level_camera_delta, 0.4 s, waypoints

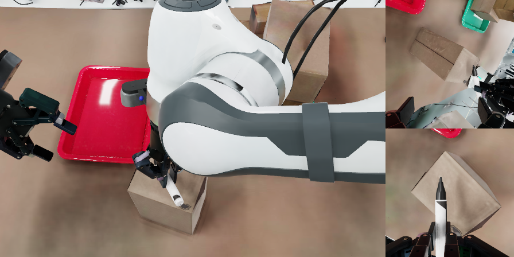R -48 578 220, -13 97 -22, 90 20 39, 16. L -246 551 275, 75 62 -22, 66 -70 27, 88. Camera 860, 0 87 49, 100 0 0

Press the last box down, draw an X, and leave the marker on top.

R501509511527479497484 L501501499500500500500
